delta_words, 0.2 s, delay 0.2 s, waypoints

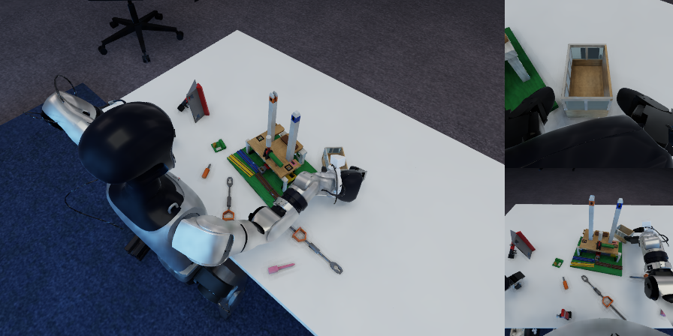R 251 743 530, -1 51 86, 100 -1 2, 67, tips -17 42 131, -19 121 128, -49 43 59. L -286 748 668, 18 88 44, 98 -13 -15, 17, tips 6 69 125, 7 94 131, 46 40 57. Camera 794, 0 81 58, 100 0 0

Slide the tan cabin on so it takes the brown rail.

R left 1 tipaway 0 close 58t501509500i502494500 L away 1 tipaway 0 open 6t500501500i500499500
